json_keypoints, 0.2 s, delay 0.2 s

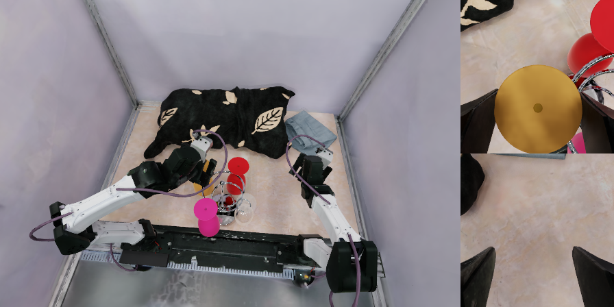R 312 -318 127, 78 -25 -57, -40 -90 -15, 79. L 217 93 275, 73 -37 -57, -47 -88 -3, 76. Camera -179 -30 1000, 54 3 -84, 8 -100 1
{"right": {"points": [219.0, -287.8, 195.7, 332.3, -273.7, 134.1, 292.5, -362.7, 119.5]}, "left": {"points": [129.2, 138.0, 343.7, 194.0, 50.7, 273.8, 239.8, 135.4, 276.9]}}

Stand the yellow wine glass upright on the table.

{"right": {"points": [198.6, -267.2, 246.7, 309.5, -247.1, 194.3, 288.4, -302.5, 168.4]}, "left": {"points": [137.4, 180.9, 357.7, 204.5, 98.6, 288.5, 244.8, 169.8, 291.2]}}
